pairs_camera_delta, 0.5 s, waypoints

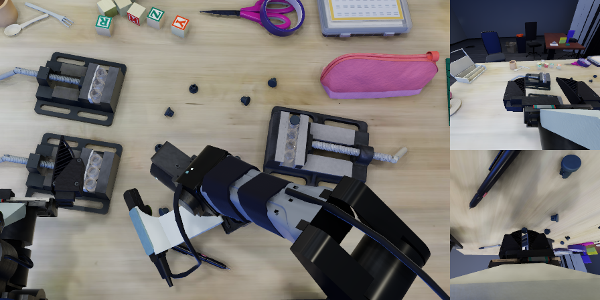R 39 91 870, 31 12 94, -46 -85 26, 15. L -295 -14 703, -1 -93 38, 99 4 12, 97. Camera 859, 7 -33 -94

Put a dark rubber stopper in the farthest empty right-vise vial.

R: position x=+5 y=-23 z=-30 rotation rx=+4.4 ry=-8.0 rz=+17.0 grip=-5 | L: position x=+0 y=+0 z=+0 rotation rx=+0.1 ry=+0.0 rz=+0.0
